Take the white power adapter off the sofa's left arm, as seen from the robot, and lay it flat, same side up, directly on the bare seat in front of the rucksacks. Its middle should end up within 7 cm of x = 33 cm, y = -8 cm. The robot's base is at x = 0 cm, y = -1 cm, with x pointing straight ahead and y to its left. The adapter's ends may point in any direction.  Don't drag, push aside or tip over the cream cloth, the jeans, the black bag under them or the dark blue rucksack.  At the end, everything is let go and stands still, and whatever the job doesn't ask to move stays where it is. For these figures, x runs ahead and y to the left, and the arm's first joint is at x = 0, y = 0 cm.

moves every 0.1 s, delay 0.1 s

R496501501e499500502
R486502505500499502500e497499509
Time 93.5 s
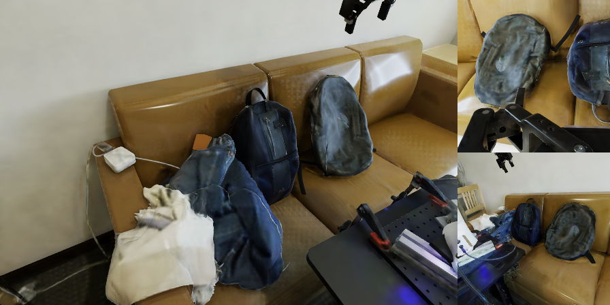C541 R586540416521594525411529464088e642454304

R470505511500497505500e494498520
R449508519500496508500e489497534
R429513525500495512500e481498548
R411520531499495514500e472500561
R397528533499495515500e460505569
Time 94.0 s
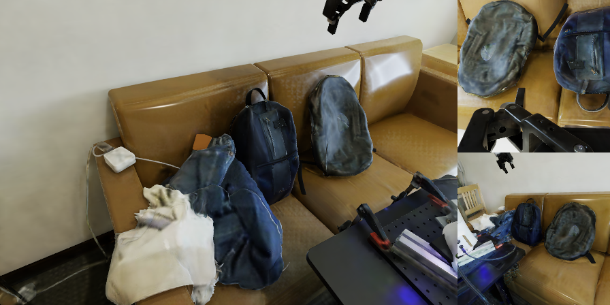C541 R573543419512595528412523459088e639454311

R385536534499495515500e448512574
R375545532500495515500e436520574
R406535525499498511500e448519555
R402542522500498511500e440527551
R394548518502497511500e431535544
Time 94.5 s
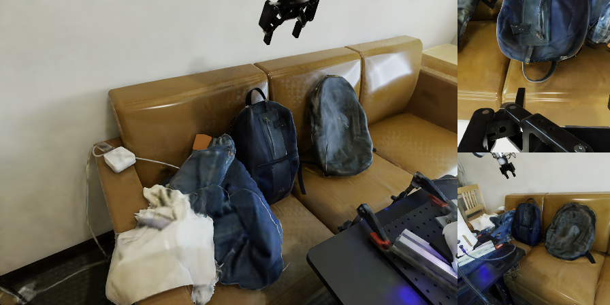C541 R533558427493596528413507452088e621459333

R376558510504495512500e419547539
R404547507504497509500e434540528
R400555501505496508500e428549521
R397560495507495509500e425558511
R386567483509492510500e419569501
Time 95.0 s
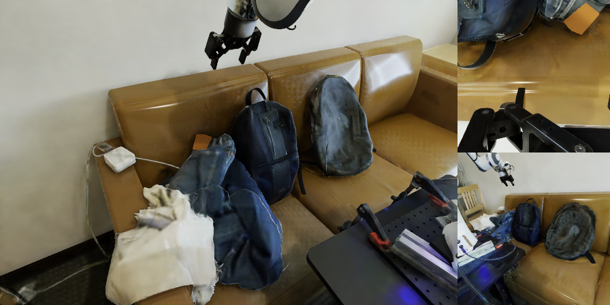C541 R501576425481593530416500446088e601470342

R412552486508494508500e437556498
R412556477509493508500e438563490
R413555470510491509500e442568483
R408558457512489510500e443575475
R409561444512487510500e446579468
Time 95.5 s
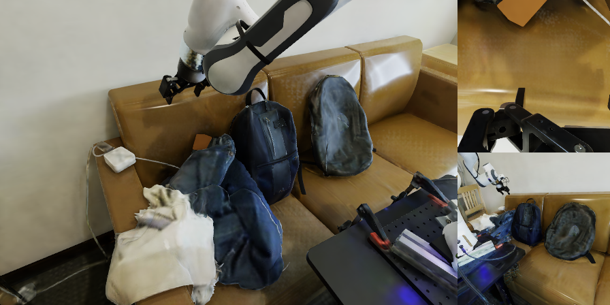C541 R469598413468588535423497437088e579490339

R416559439512486510500e454579465
R428551441511486510500e464573466
R441540450509487509500e474564471
R454528462507490508500e482551478
R467515478506493507500e489537486
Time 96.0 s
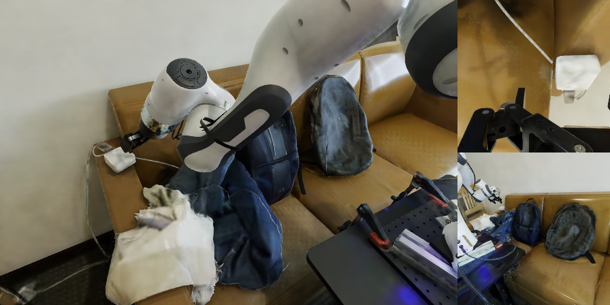C541 R445620387454581537435498424088e565512328

R477504492505496505500e494523493
R485497502503499504500
R489494506502500503500
R492493506
R493495505
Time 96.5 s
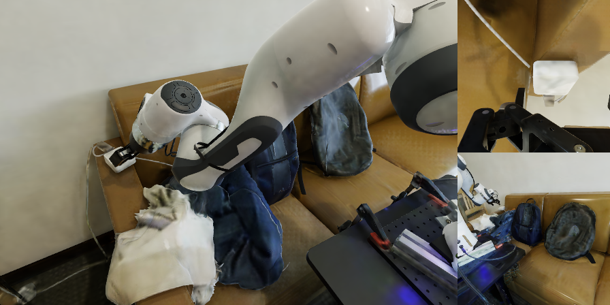C541 R440624382449578537439498421088e563519324

R494496504
R495497503
R496499502
R498500501
hold
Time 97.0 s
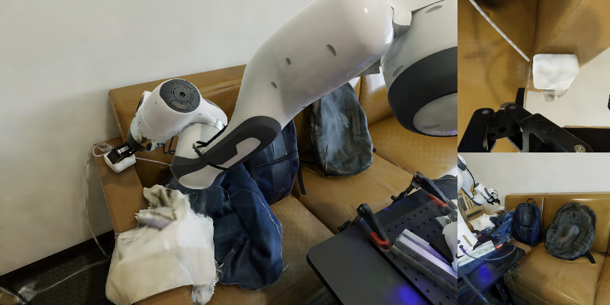C541 R438623383448577538439498421088e562520325

hold
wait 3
R499505502500500501500
R497510504501500502500
R493519507501500504500
R489526509502500506500
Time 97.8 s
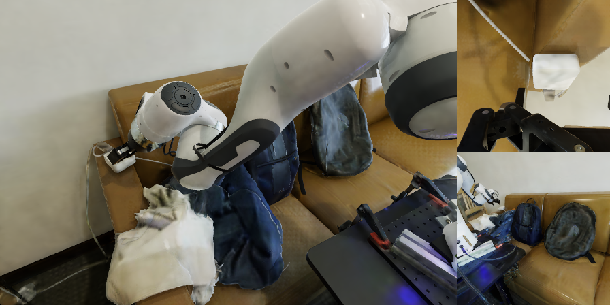C541 R438624384447576539439498421088e562523325

R485530511502500507500
R481530512502500508500
R479527512502500507500
R477523512501500507500
R478518511501500505500
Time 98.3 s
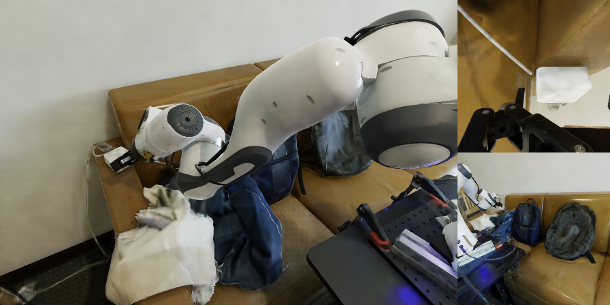C541 R434634388443571540439496421088e562536328

R479515510500500504500
R482513509
R484511508
R487509506
R489508505
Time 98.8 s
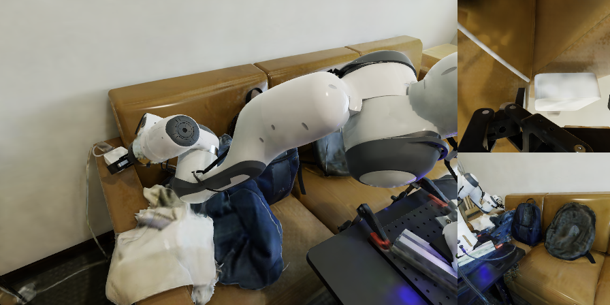C541 R429639391439568541440495420088e565552333

R492506503
R495504502
R497502501
R499501501
hold
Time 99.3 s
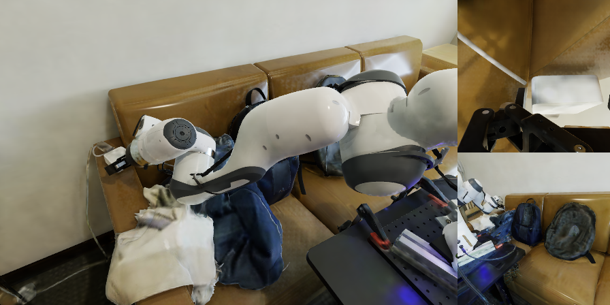C541 R427640391438567541441494420088e567559336

R500501502498502498500
R500501502
hold
hold
hold
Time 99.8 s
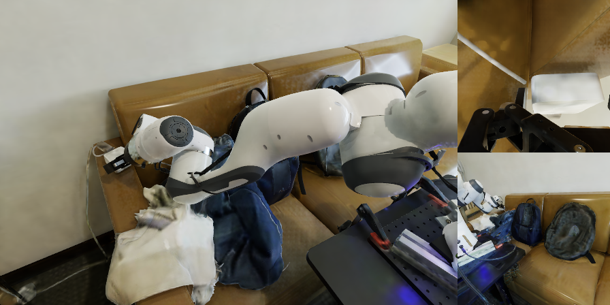C541 R426640392440569541439493421088e568560337

hold
hold
hold
hold
hold
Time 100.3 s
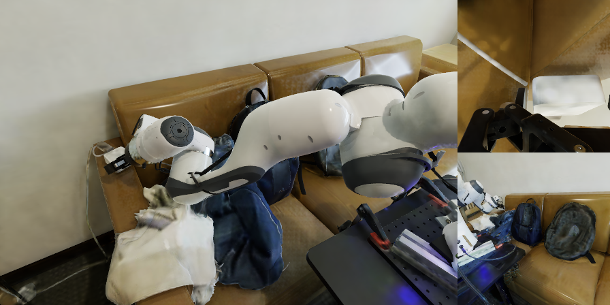C541 R427641392440569540439494421088e568561337

R500500500500500500460
R500500500500500500460
R500500500500500500460
R500500500500500500460
R500500500500500500460
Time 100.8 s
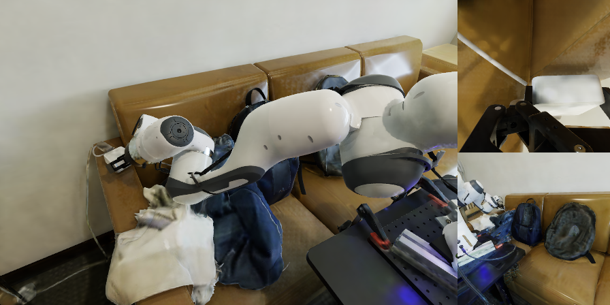C541 R427641392440569540439494421073e568561337

R500500500500500500460
R502493500500500500460
R504485499
R513470498500499499490
R521455496
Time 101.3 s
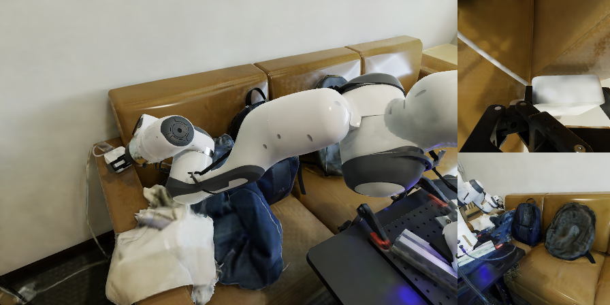C541 R427640392440569540440494420073e567555337

R538440492496494493490
R557432487493489488490
R586443485490484479490
R613461480488478472490
R634476473487472467490e571351562
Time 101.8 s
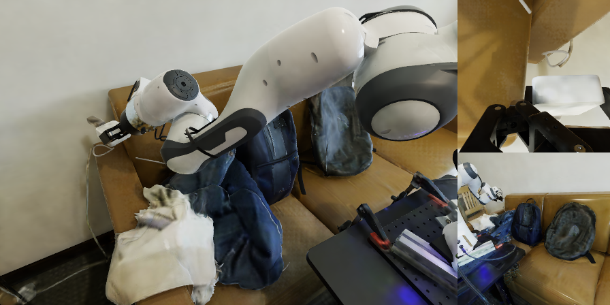C541 R430614397438571533446493416073e568525341

R646480463487467464490e586364563
R654483459490463463490e594379554
R655486454493461466490e593396537
R648493454497461470490
R633493463500463476490
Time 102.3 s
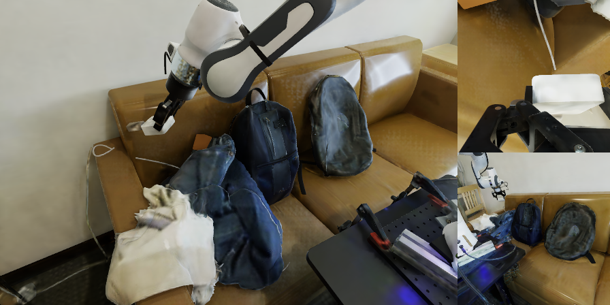C541 R466606396460591505475494403073e588494360

R622493475503465480490
R617494484504466484490
R614497490505468487490
R613501493506469490490
R612506495506471493490
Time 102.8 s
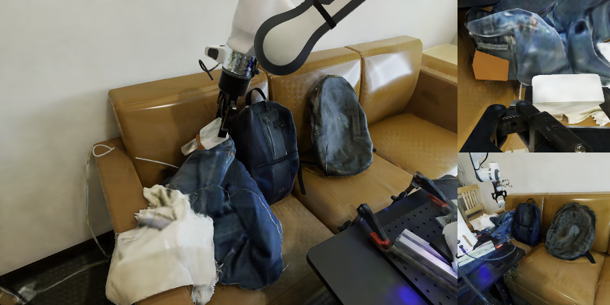C541 R504605391480598492519496402073e610478364

R611509495505472495490
R609513497504474499490
R605517499503476502490
R602522500502479505490e545481485
R599527500501482507490e546489493
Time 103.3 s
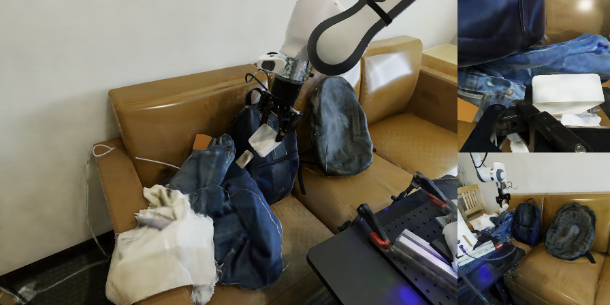C541 R541610394486598487552496415073e629470363

R594532500499487509490
R590535500497492510490
R584540499494497512490
R577545499492499514490
R570551500490501516490
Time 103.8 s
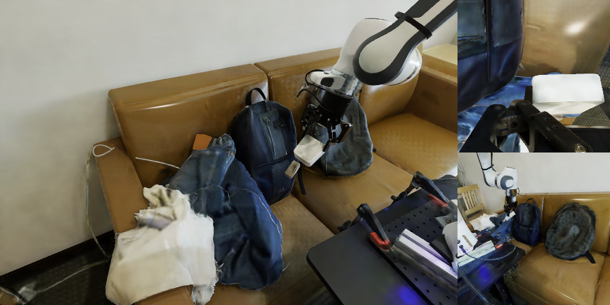C541 R577621398479596479564498424073e649472366

R566557500490501517490
R560562501490501517490
R555565502489501516490
R549567502489500515490
R544568502489499514490
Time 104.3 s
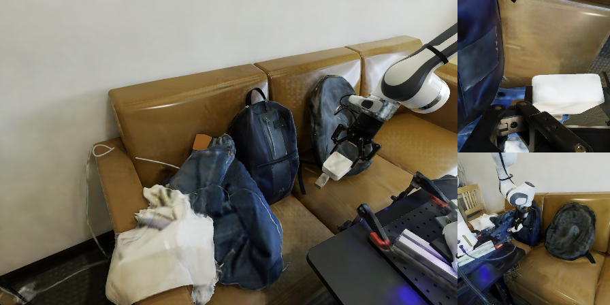C541 R605641401462587469564500423073e676490374

R537568502490499512490
R532568501491499510490
R527567500493499507490
R523565499494498506490
R519561497495498503490
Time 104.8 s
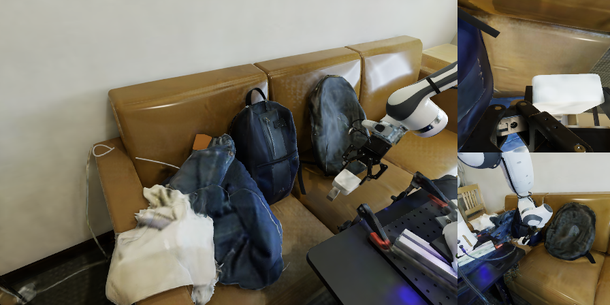C541 R621664405450577461563502422073e692515377

R517558496496498502490
R514554495497498500490
R512552494498497499490
R509547493498497498490
R507544492498497498490
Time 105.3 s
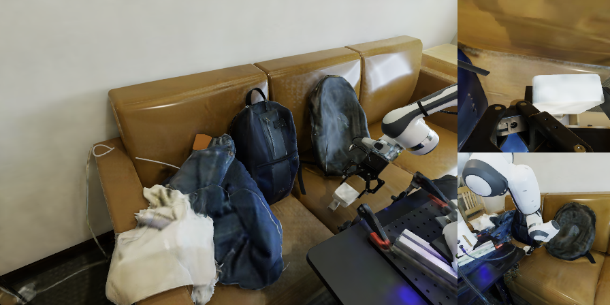C541 R628683406446574460562503421073e694534378

R505538492498497498490
R504534491498497498490
R503529491498496498490
R503525490498496498490
R502519490498496497490
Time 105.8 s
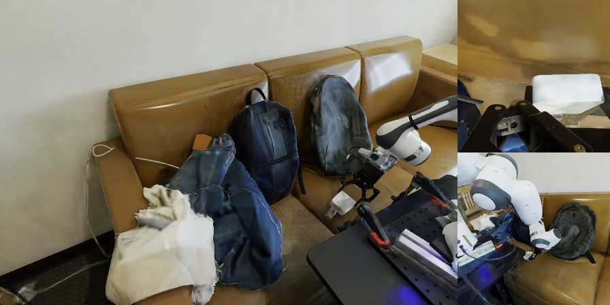C541 R630696407445574460561503421073e692546378

R501515490498496497490e486506509
R501510489498496497490e487501509
R500505489498497497490
R500503490498497498490
R500503490498498498490
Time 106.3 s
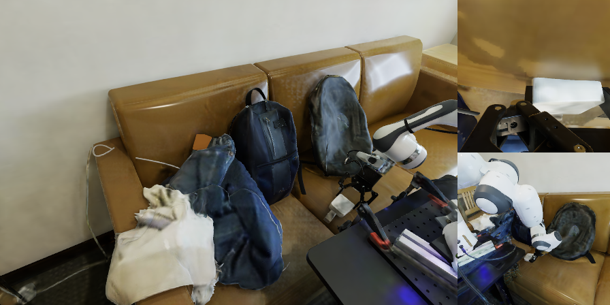C541 R631700407446574459562503422073e691549379

R500503490498498498490
R500503490498498497490
R500503490499497497490
R500503490499498498490
R500502490
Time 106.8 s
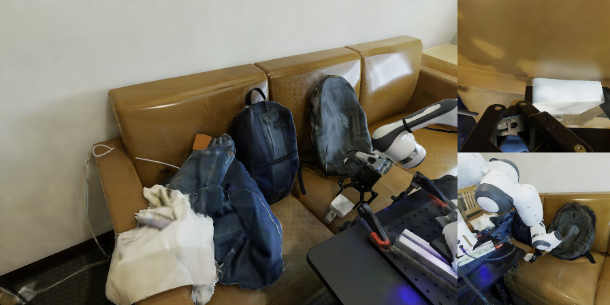C541 R630700406447574458563502423073e689549380

R501502492
R502501493
R502501494
R502501494
R501500496500500499515
R501499497500500499515
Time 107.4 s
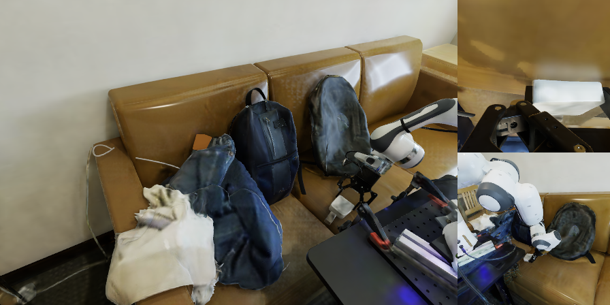C541 R630700405448574457564501423073e688549381

R500498498500500499515
R499496502500501500509
R499489507
R501484509e502485501
R504472511e505474500
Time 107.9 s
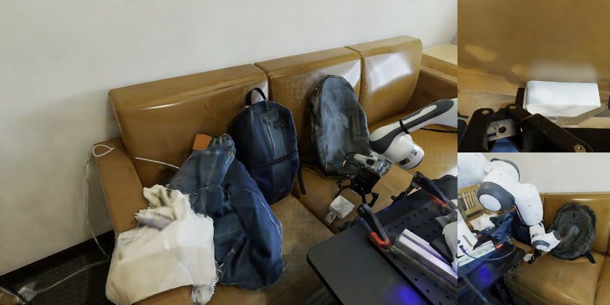C541 R630701404449574456565499424088e688548382

R506461512
R509448512
R510438511
R509437509
R509439507
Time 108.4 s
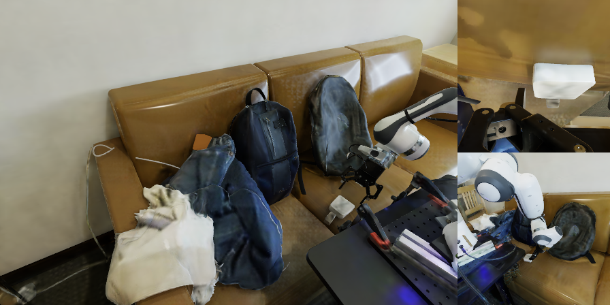C541 R633691408450575457565500424088e688540382

R507449503
R505459501
R502470500
R499479499
R498484500
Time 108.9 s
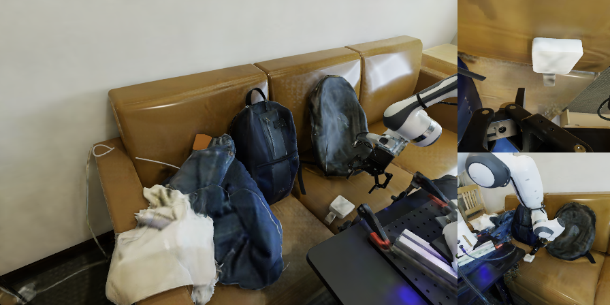C541 R636679410450575457566500424088e690528381

R497486501
R498487502
R499487503
R500488502
R501491501
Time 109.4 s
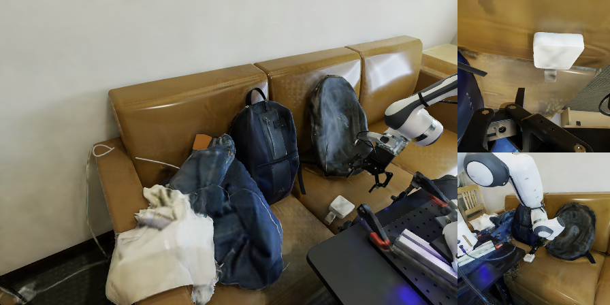C541 R635677410449574457565501424088e691527380

R501495500
hold
hold
R499502500
R500503500
